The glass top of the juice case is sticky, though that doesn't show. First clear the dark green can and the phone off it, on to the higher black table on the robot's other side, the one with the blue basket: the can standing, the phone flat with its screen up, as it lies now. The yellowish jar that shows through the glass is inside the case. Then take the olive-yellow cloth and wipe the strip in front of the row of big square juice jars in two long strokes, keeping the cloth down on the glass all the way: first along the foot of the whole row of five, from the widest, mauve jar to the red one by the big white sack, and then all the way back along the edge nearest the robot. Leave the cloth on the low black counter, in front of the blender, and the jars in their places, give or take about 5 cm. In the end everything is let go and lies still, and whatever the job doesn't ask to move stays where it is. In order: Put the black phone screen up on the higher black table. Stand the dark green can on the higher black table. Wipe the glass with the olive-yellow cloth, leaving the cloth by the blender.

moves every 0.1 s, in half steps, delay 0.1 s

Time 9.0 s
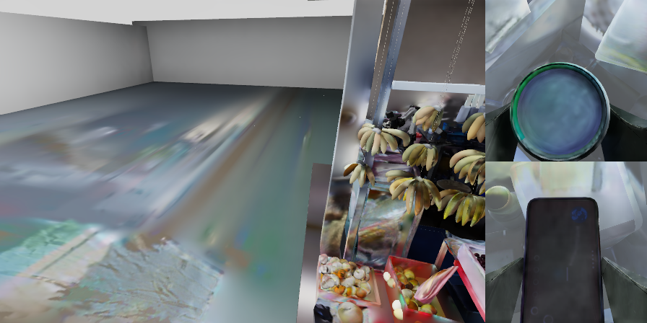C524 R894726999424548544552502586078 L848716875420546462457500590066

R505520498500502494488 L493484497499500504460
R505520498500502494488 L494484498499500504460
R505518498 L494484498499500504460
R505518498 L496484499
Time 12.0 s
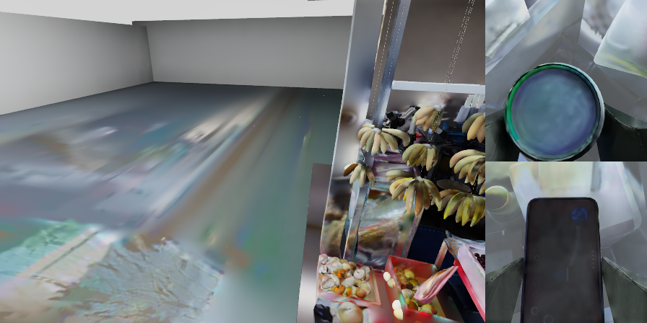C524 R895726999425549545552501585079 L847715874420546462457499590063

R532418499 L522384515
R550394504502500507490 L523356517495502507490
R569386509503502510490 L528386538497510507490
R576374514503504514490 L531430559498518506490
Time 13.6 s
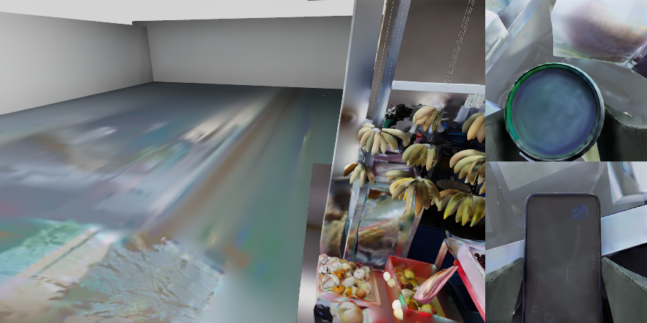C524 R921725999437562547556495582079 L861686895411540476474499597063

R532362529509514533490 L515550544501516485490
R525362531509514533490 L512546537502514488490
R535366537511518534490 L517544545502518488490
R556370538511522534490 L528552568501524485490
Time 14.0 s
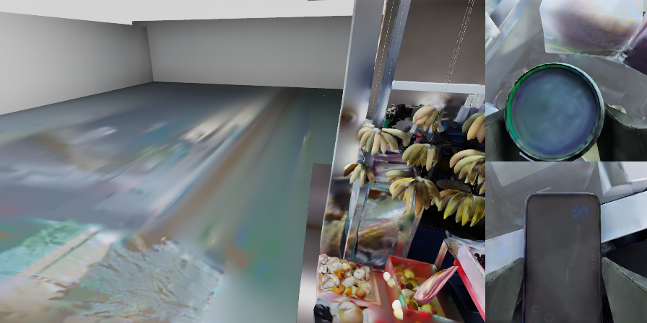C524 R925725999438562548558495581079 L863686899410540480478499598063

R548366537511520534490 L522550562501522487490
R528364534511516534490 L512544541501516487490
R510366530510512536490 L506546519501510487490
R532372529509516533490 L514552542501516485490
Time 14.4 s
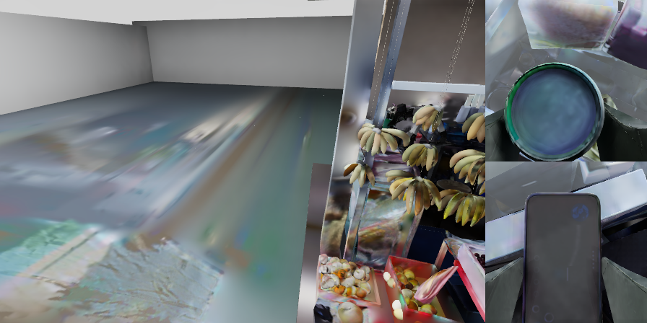C524 R931724999441561552563494578079 L866686906409539487485499599063

R556374534509522533490 L527554570501524485490
R546368537511522534490 L523550562501522485490
R525364535512518537490 L514546537501514487490
R533370536512518537490 L517550541499516487490
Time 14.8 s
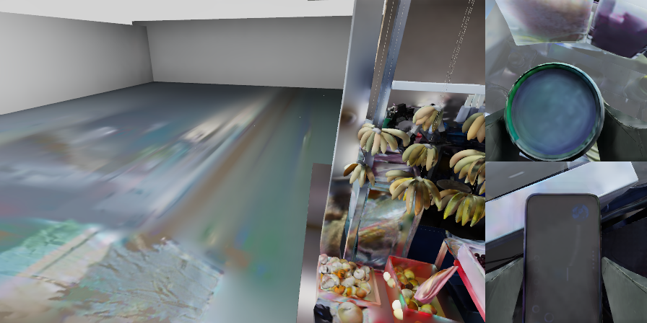C524 R937724999444562555566494575079 L869686913408539494493499600063

R534380530511516534490 L517556541499516485490
R553382535511522532490 L524552560499522485490
R562378540513526535490 L531550572497524484490
R574380541513528535490 L536554584497528484490
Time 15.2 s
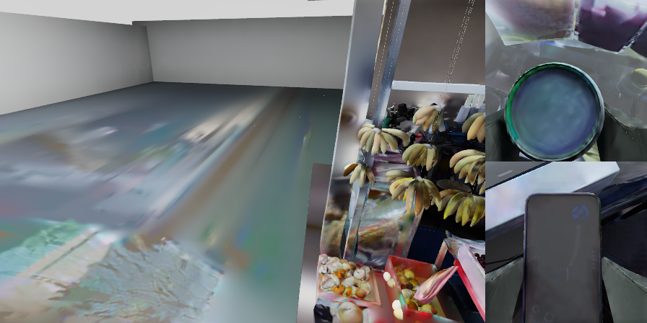C524 R945724999447562558570493571079 L873687921408539502502499600063

R553378540513524535490 L527554559497520486490
R553384540513524533490 L526554557497518486490
R560390538513524533490 L530558563496520483490
R575396539513528533490 L537558578496524483490
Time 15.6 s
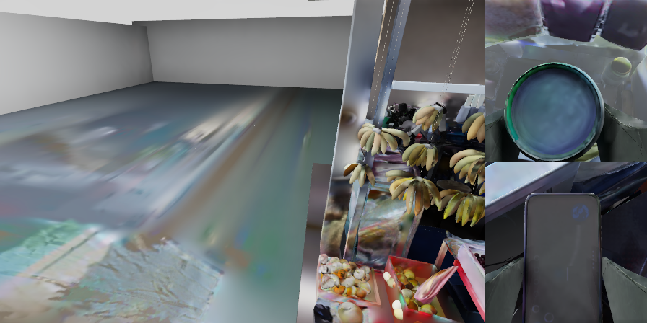C524 R954723999452561563576493565079 L878688932409538514515500599063

R556392538513524533490 L526554555497516484490
R556392538515524534490 L527554553497514484490
R562396534516526532490 L529556558496516483490
R576404537514528531490 L536560574494520483490
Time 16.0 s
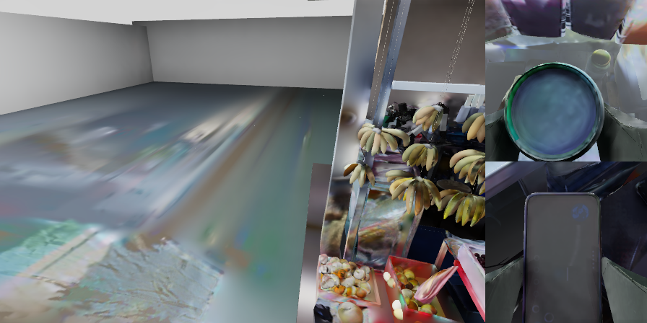C524 R964722999457560567581493558079 L883688943411538525527500596063

R557400536516524532490 L527556553495516485490
R557402535516524532490 L528556549493514485490
R562406534517526530490 L533556555493514485490
R576410537515528529490 L540556571491520484490
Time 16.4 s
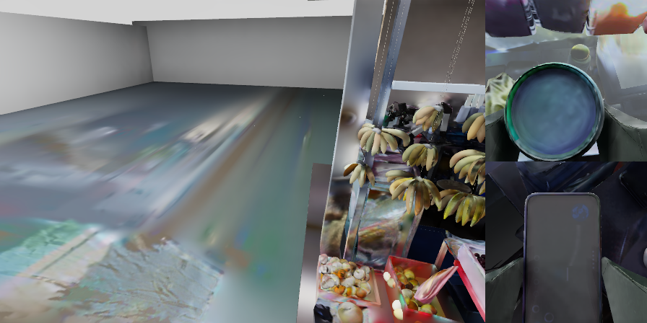C524 R974722999463559571586493551079 L889689954415538536539500592063

R559408535517524530490 L528556549491514484490
R560412533517524528490 L530558546490512486490
R565416531515524527490 L536558552488514487490
R577418534515528527490 L545558566488518487490
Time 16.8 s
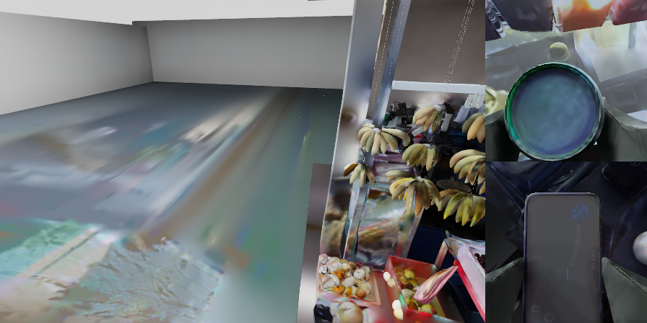C524 R983721999468559574590493544079 L894689963419538545548499587063

R559416531517524528490 L530554546489512489490
R560418529518524526490 L530556539487510489490
R566424529518524526490 L538558546486512491490
R580426532519528524490 L549554562486518491490
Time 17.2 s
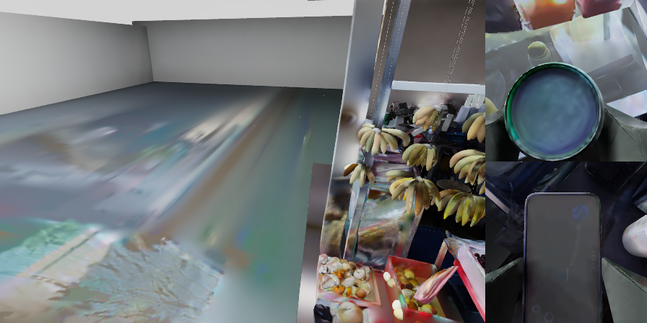C524 R994721999475558577594494534079 L903690973426539555560499580063

R561422530519522524490 L534554545486512491490
R560422529519522524490 L535554539486510492490
R566428529519522524490 L545554540485512494490
R579432530519526522490 L560556551485518494490
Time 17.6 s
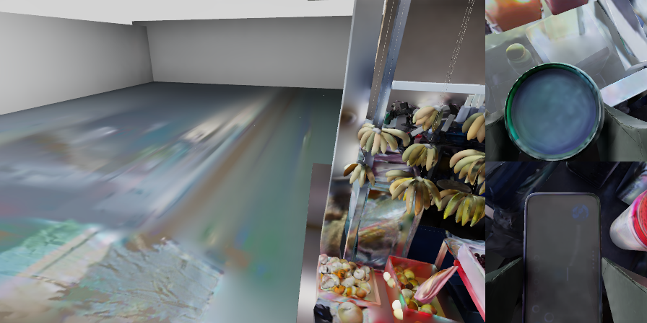C524 R999721999482557580596494526079 L910691980432539562567499574063

R557430524519520522490 L540556536485512494490
R555430523519518522490 L542556531485510494490
R564432524520520520490 L552556532482512495490
R577434527520524520490 L569556539482518495490
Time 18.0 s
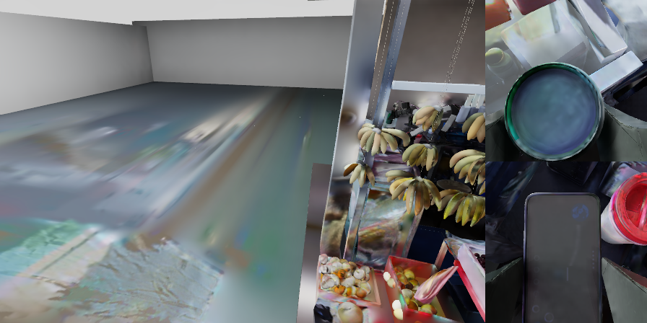C524 R999721999490557582599495516079 L921692988441538571577498564063

R555434523521518519490 L548556527482512497490
R554434522521516519490 L548556520484510498490
R560438523521516519490 L556556521483512500490
R576438526521520517490 L572558525483518500490
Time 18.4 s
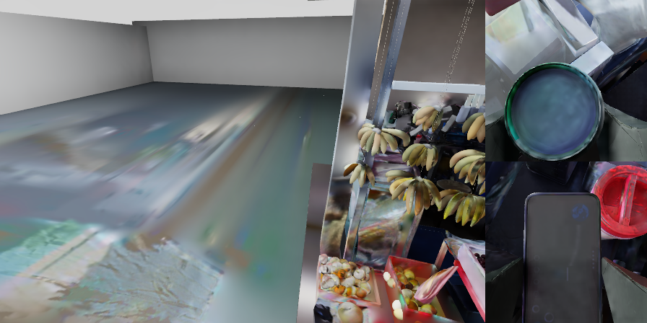C524 R999722999498557582600495506079 L932692993451539578584498554063

R554434522521514517490 L549556518482510502490
R552434522524514516490 L548556514481510504490
R558436522524514516490 L557556513481512504490
R574438524525520514490 L575556518483516504490
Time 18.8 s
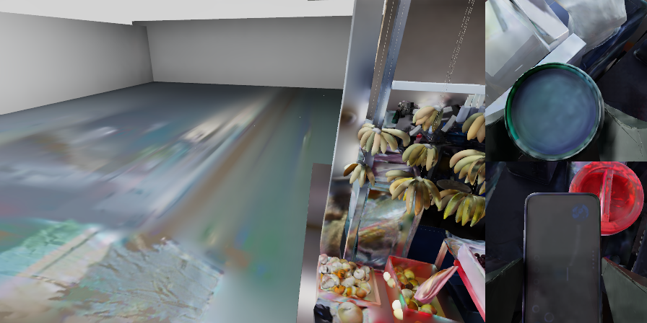C524 R999722999504558582600496498079 L942693996459539582589497546063

R554436521525514514490 L553556514483510504490
R552436520525514512490 L551556511483508506490
R557438519527514513490 L556556511485510507490
R574440519527518513490 L573558515485516507490
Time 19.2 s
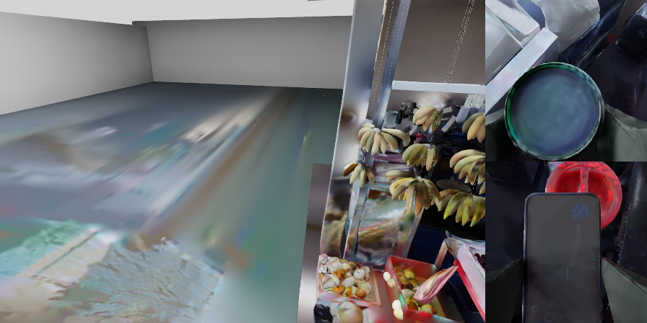C524 R999723999511558581599496489079 L953695998469540586594497535063

R554440516525514512490 L551554511486510508490
R552440515526512510490 L550558510486510510490
R558442516527514508490 L558560511485512511490
R573446515527518508490 L572566512485516511490
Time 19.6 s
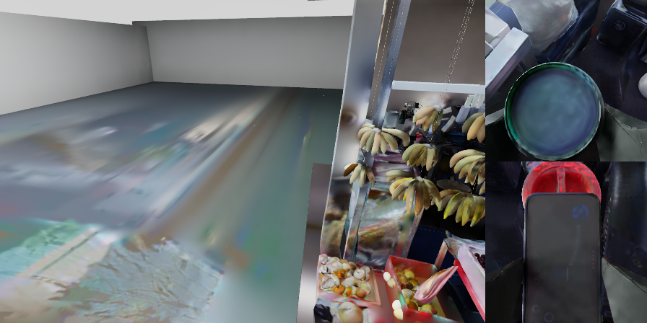C524 R999725999518558580598497480079 L965695999479539590597496525063

R554442514528514506490 L552564509483510511490
R553442512528512506490 L550562508485510511490
R560444510528512506490 L558562509487512512490
R576448509528518504490 L577562512489518513490
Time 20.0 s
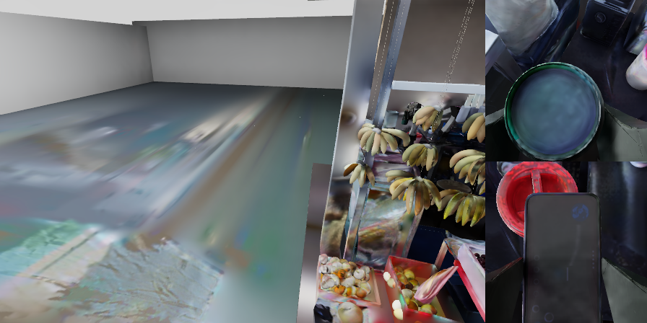C524 R999727999524558578596498472079 L976698999488540591599497515063

R554444510528512504490 L553562507487512512490
R552446509527512502490 L551562507488512515490
R559450507527512502490 L558560509489516513490
R573454504527516502490 L577566510488520515490
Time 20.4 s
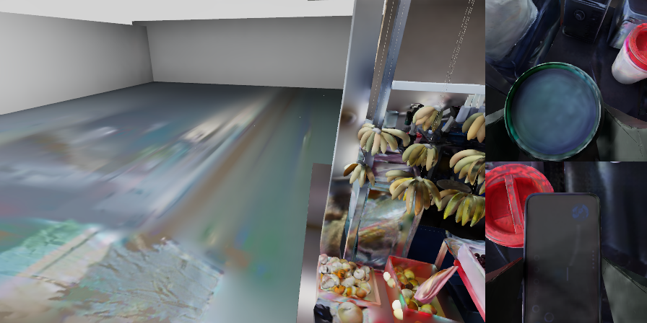C524 R999729999532557576593499462079 L989701999498539592600496504063

R555452506525512501490 L555564506487516517490
R554456505523512500490 L560560506488518515490
R558460505524512498490 L565552510492520514490
R573468500522516498490 L581556512492524514490
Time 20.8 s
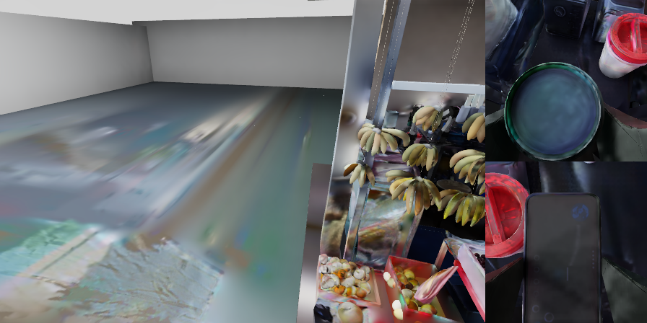C524 R999730999537556574590500455079 L998705999505540591600497496063

R555464502522512498490 L564550507491520514490
R555464502522510498490 L566544508492520514490
R559464501523512496490 L572538512496522511490
R572468495523516496490 L589542514496526511490
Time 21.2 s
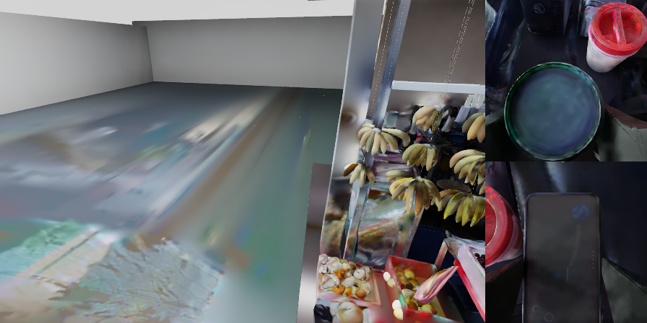C524 R999734999543556571585501448079 L999709999514541590599499485063

R553464501521510495490 L566544506493520512490
R556464500521510495490 L566548506492522514490
R562464500522512493490 L573546511495522513490
R575468494522516493490 L591546513496526511490
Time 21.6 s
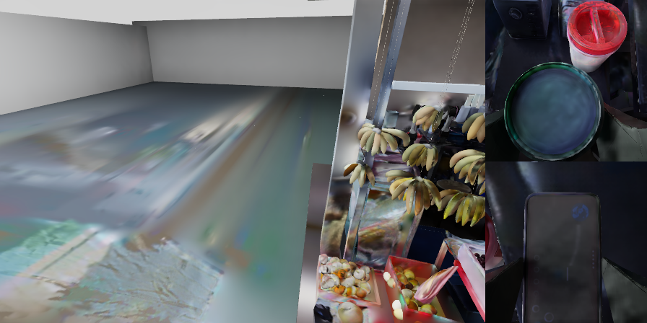C524 R999737999548556567581501441079 L999712999523542588597499475063

R556464500520510493490 L571546505496522511490
R558464500520510493490 L570548503495524513490
R566464501523512491490 L574548507495524513490
R579468496521516491490 L590550511496528511490
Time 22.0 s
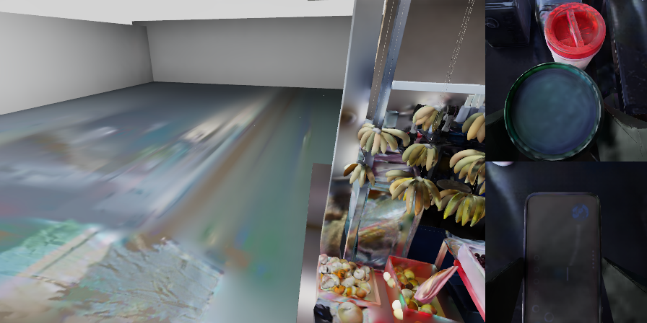C524 R999741999553556564576502435079 L999714999532542585594500465063

R559464497519510490490 L571548504496524511490
R560462499519510490490 L570552501496524511490
R568460500521512489490 L578552504496524511490
R581466496521516489490 L593552509498528510490
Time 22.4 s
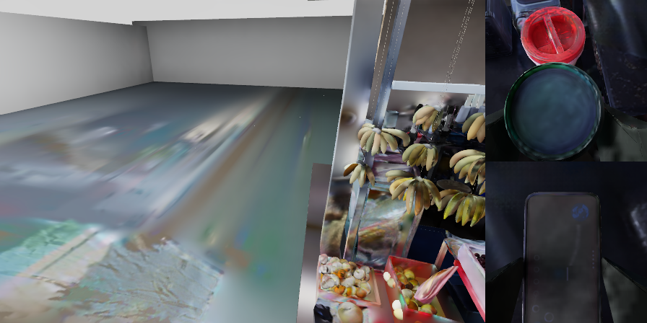C524 R999746999558557558570502429079 L999717999542541581589500454063

R568456502520512486490 L572550502496524511490
R569450505520510486490 L571554499496526511490
R579448506523512485490 L578554502498526512490
R594450506523516483490 L592558505498530510490
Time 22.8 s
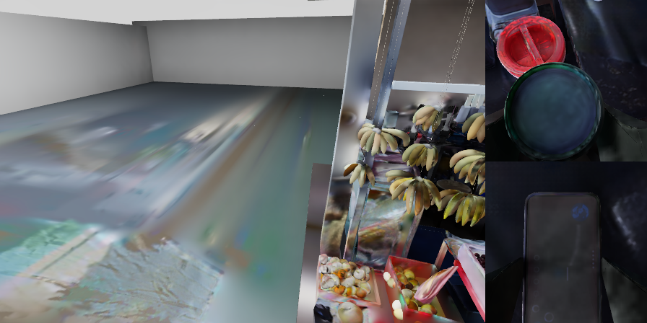C524 R999752999561559553564502423079 L999720999550541576583501445063

R582440516522512481490 L572556497496524511490
R581440518522508481490 L572558495496526511490
R586446516523508479490 L580554498496526509490
R597456509523510479490 L592560501498530510490
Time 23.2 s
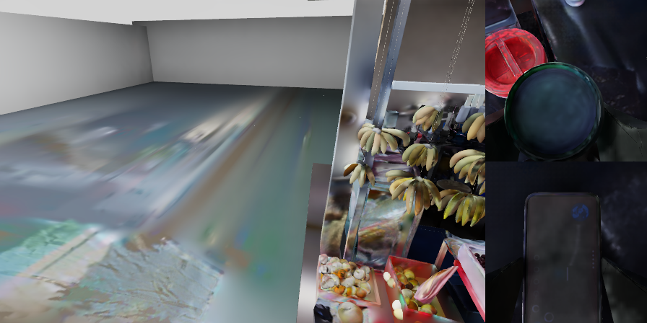C524 R999756999564559549559502420079 L999722999557541571578501437063

R579450513520508480490 L569564492496526511490
R572458512520504482490 L567574491495524513490
R577462516522502481490 L572578497495524513490
R586474511520502480490 L583582506496526511490
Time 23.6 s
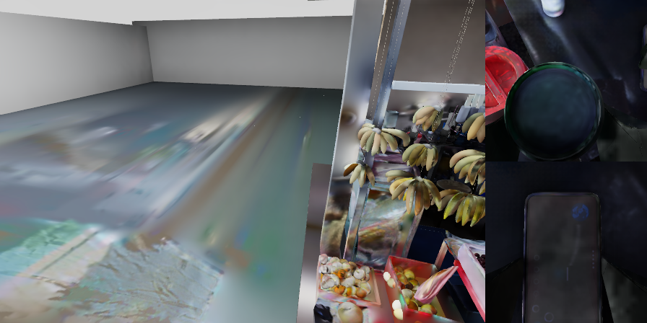C524 R999762999567558546555503417079 L999725999564540565571501430063

R567470508517502483490 L562578496495522513490
R549486499511500487490 L553588496495518513490
R538498495508498490490 L551592500496514511490
R537508493507498494490 L552594505496512509490
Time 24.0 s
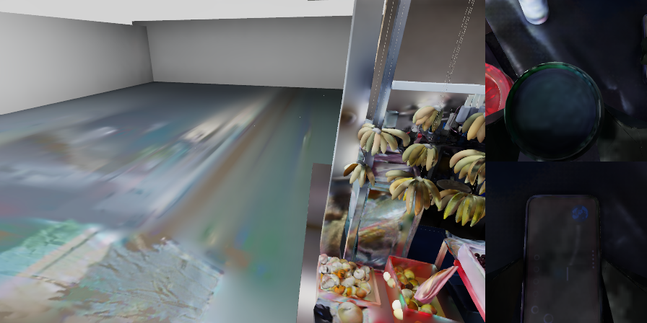C524 R999762999571550549555505416079 L999730999568541560566502425063

R528516487 L544594502496512511490
R516518485 L531582492496510511490
R508514486 L525572490496508509490
R502514484 L523566491496508509490
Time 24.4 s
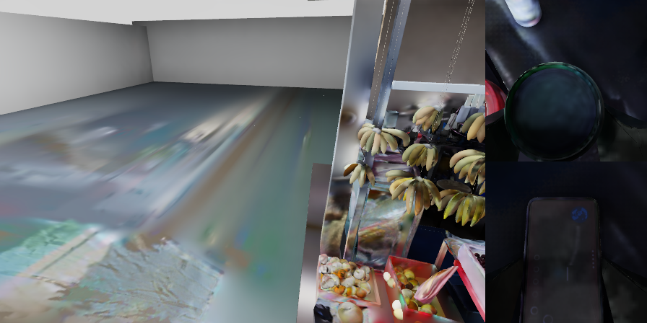C524 R999762999573545552556505417079 L999738999569542559564502423063

R499516485 L524566494496508509490
R500516483 L520568493496508509490
R500516483 L515572489496506511490
R500516483 L513572488496506511490
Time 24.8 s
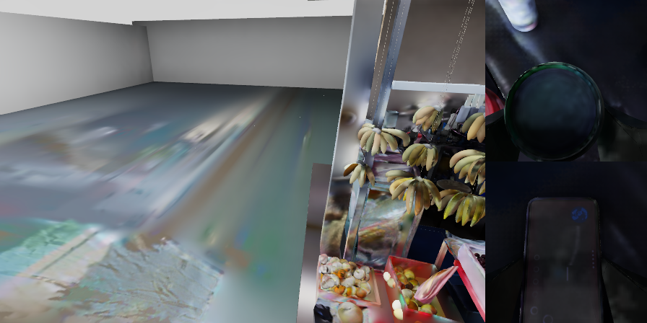C524 R999762999573545552556505417079 L999740999570540559563502423063

R500514483 L514570490496506511490
R500514483 L514568490496506511490
R500516483498502506490 L511564487496506511490
R500516483498502506490 L508560486496506511490
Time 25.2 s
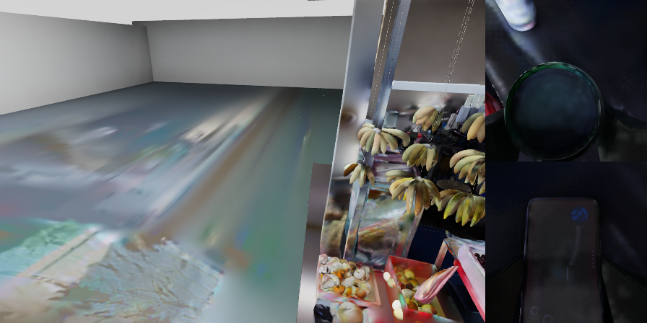C524 R999762999573545552556505417079 L999742999570541559563502423063

R499514485 L506558483496506511490
R499514485 L506556483496506511490
R498516482 L505556482494506511490
R498514482 L505556482494506511490
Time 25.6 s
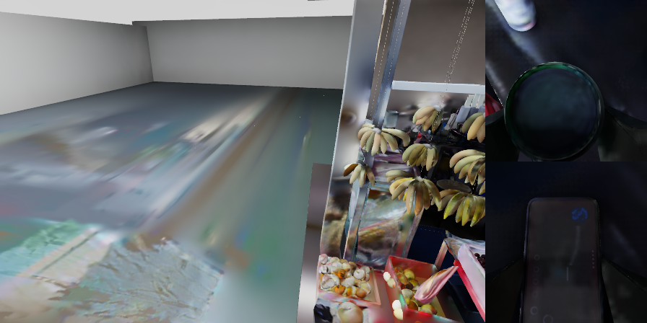C524 R999762999573545552556505417079 L999743999570541558563502422063

R498516482498502506490 L505552482495506509490
R498516482498502506490 L503536486498504506490
R497514484 L503512493
R497516484498502506490
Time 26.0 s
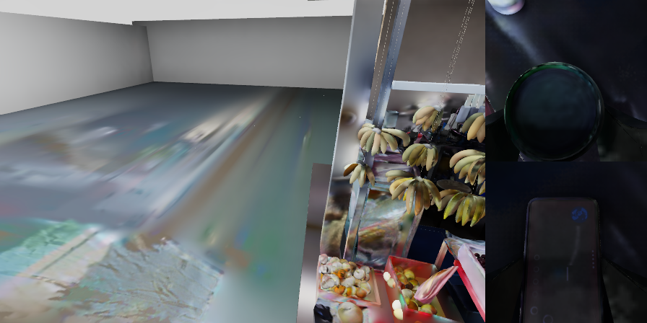C524 R999762999573545552556505417079 L999750999570545555561503421063

R498514482498502506490 L497494503
R498516482498502506490 L497494503
R497516484498502506490 L497494503
R498516482498502506490 L497494503
R498516482498502506490 L497496503
R498514482498502506490 L497496503
R498516482498502506490 L497496501
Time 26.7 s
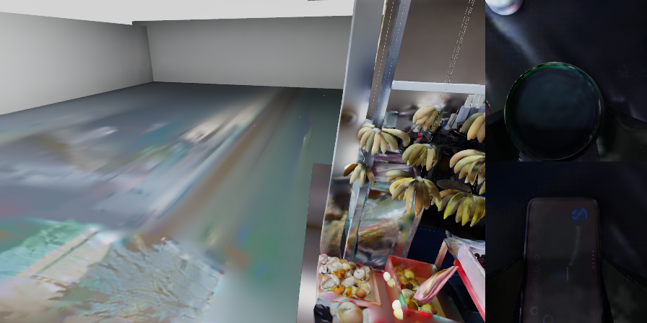C524 R999762999573545552556505417079 L999750999570545555561503421063

R498516482498502506490 L496498500
R498516482498502506490
R497516484498502506490
R498516482498502506490 L500494500
